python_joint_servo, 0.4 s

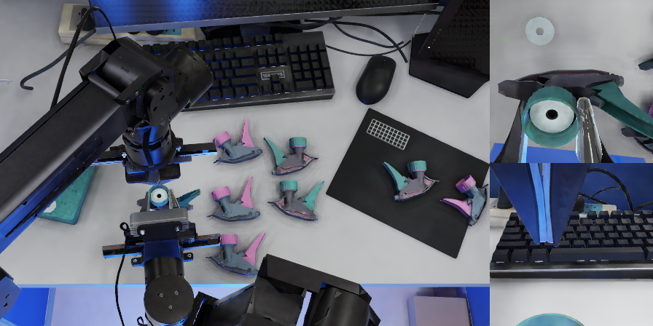R joints 69 126 51 80 63 -5, 302 54 101, 99 10 -1, 10 -99 2, 31. L joints -40 118 121 -91 -1 -46, 308 54 167, 0 -1 -100, 10 -99 0, 0. Camera -8 -12 870, 43 -8 -90, -3 -100 7
right.servo_j([1.210, 2.192, 0.891, 1.388, 1.094, -0.089])
right.gripper.move(0.031)
left.servo_j([-0.696, 2.055, 2.118, -1.584, -0.020, -0.801])
left.gripper.move(0.000)

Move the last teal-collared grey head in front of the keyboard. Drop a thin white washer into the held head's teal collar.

right.servo_j([1.207, 2.167, 0.868, 1.354, 1.090, -0.067])
right.gripper.move(0.018)
left.servo_j([-0.680, 2.034, 2.071, -1.561, -0.021, -0.798])
left.gripper.move(0.032)
